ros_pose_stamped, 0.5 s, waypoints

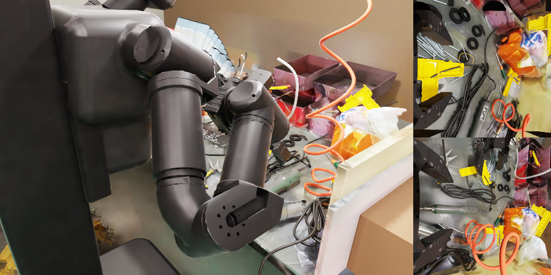R 273 -233 127, 58 7 -81, 14 -99 1, 108. L 436 -56 39, 38 -53 -76, -83 -55 -4, 108. Camera -332 -764 602, 54 70 -47, 79 -61 0
right_pose: {position: {x: 0.2728, y: -0.2329, z: 0.1267}, orientation: {x: -0.948, y: -0.068, z: -0.310, w: 0.017}}
right_gripper: {position: 0.1078}
left_pose: {position: {x: 0.4356, y: -0.0557, z: 0.0391}, orientation: {x: 0.822, y: -0.450, z: 0.315, w: 0.151}}
left_gripper: {position: 0.1078}

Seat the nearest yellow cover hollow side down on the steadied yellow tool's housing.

left_pose: {position: {x: 0.4406, y: -0.0611, z: 0.0307}, orientation: {x: 0.823, y: -0.460, z: 0.310, w: 0.125}}
